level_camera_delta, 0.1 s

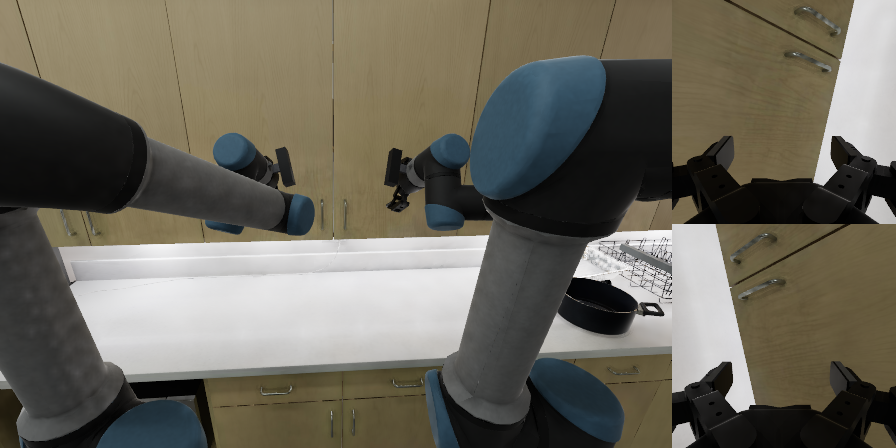R 164 240 896, -27 52 81, 18 -80 57, 85. L -164 232 873, 13 51 85, 24 82 -52, 85. Camera 784, 0 36 93, 100 0 0

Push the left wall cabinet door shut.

done
